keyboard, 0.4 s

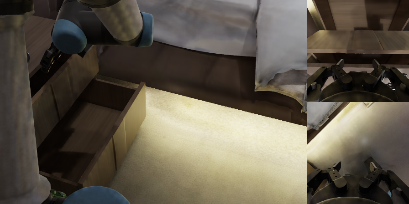R 498 411 415, 0 100 0, 46 0 -89, 85. L -293 623 863, -47 86 18, -35 0 -94, 85. Camera 965, 0 67 74, 100 0 0

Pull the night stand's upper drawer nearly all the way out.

L> d10 f26 s4
